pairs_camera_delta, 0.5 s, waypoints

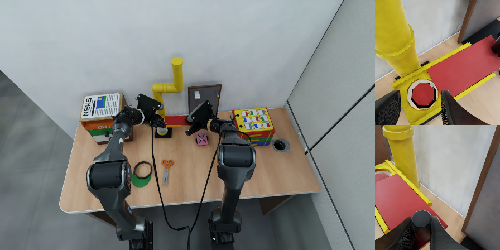R 5 -29 977, -66 -20 73, 65 -64 41, 17. L -134 -31 949, 36 -1 93, 86 40 -32, 42. Camera 916, -2 -55 -83

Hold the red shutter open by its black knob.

R: position x=-48 y=+1 z=+1 rotation rx=+0.1 ry=+0.1 rz=+0.4 grip=-4 | L: position x=-7 y=-10 z=-26 rotation rx=+0.6 ry=-0.5 rz=-0.3 grip=+1
